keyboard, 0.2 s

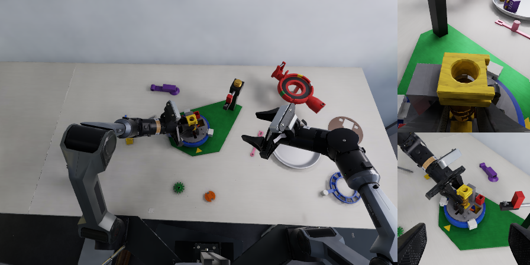R 154 593 293, -74 50 46, 53 1 85, 79. L -36 795 401, 81 50 29, 34 0 -94, 25. Camera 871, 0 91 42, 100 0 0

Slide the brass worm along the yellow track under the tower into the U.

L> d1 f1 x12
